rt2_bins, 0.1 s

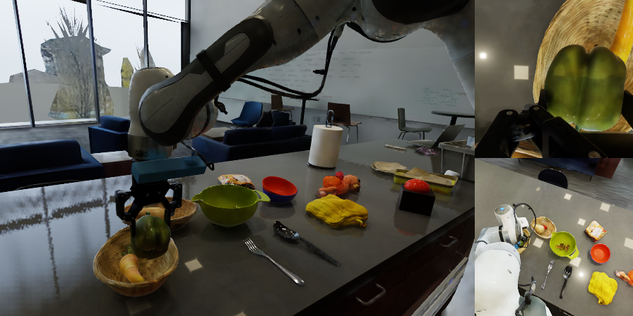R 526 407 112, -3 3 -100, 2 100 3, 74. Camera -24 608 446, 75 -60 -27, -61 -79 5

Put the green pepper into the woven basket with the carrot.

0 128 128 127 128 127 128 156
